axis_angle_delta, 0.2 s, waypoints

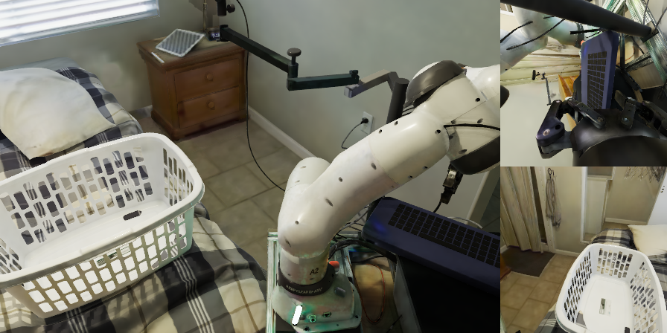R -360 -176 264, 47 75 -46, -26 -38 -89, 84. Camera 84 680 980, 5 -80 -60, -100 -6 0

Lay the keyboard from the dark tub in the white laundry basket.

position: 1.2 0.5 -4.1; rotation: 0.80 -0.60 0.03 5.5; gripper: 8.5
